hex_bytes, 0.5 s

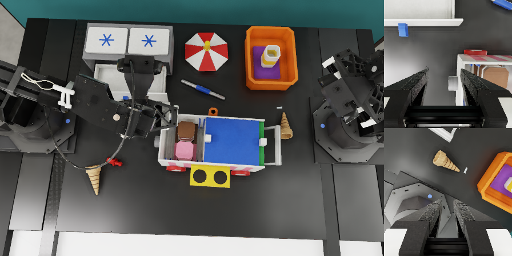R 315 559 211, -17 98 0, -47 -9 88, 17. L -100 624 205, 1 92 38, 100 1 -5, 41. Camera 791, 1 97 26, 100 -1 0

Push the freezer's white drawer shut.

800800800800800800B5E82F5989B580B9F57E74C4
